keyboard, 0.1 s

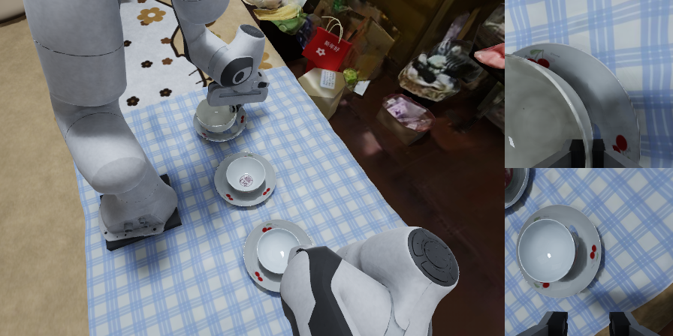R 154 607 93, -22 97 6, 93 23 -30, 31. L -60 710 656, -22 97 -7, 91 23 34, 3. Camera 774, 0 86 51, 100 0 0

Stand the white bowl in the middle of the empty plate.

R> x1 L> x3
